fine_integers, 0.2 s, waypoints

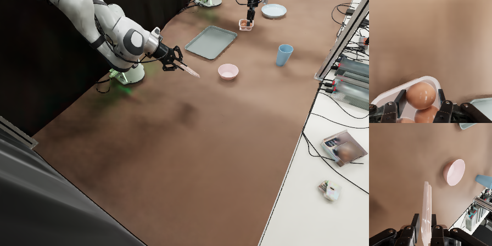R 367 -489 205, 57 42 -71, 25 74 63, 20. L 423 289 35, 17 -48 -86, 4 -87 50, 52. Camera 853 -1124 863, -36 44 -82, 83 55 -8
36688,-48869,20496,5930,24485,7950,2004,42274,28902,3463,26156,1155,2155,5157

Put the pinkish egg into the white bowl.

36731,-48953,20587,5967,24491,7964,27,42274,28902,3463,26184,1170,2182,1178
